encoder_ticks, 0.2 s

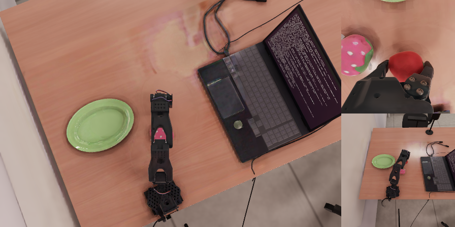R joints 26 35 -30 86 9, 231 -112 40, -2 1 -100, 94 -33 -2, 52. Camera -96 15 1587, 19 -9 -98, -44 -90 0
2340,2441,1710,3027,2155,52

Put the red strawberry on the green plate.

2279,2289,1741,3075,2154,12
